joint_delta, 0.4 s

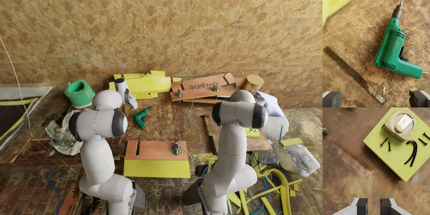R joints 12 32 -49 -122 36 138 41, 454 -643 140, 0 0 -100, -83 -55 0, 14. L joints -15 19 14 -115 -7 134 84, 604 293 208, 1 -1 -100, -58 -81 0, 76. Camera -117 35 1091, 62 -2 -79, -4 -100 -1

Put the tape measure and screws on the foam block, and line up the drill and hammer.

R500500500500500500500501 L502489510495505486484502
